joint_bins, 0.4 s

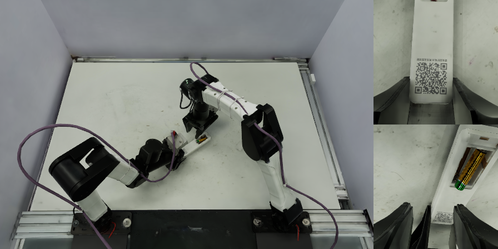R joints 38 132 115 -74 0 80, 327 -13 61, -1 0 -100, -68 -74 1, 34. L joints -44 97 20 50 8 3, 254 38 20, 55 -71 -44, -79 -62 1, 37. Camera -159 13 945, 51 0 -86, -1 -100 -1

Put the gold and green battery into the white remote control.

132 130 131 127 128 117 95 128 129 127 130 129 128 135
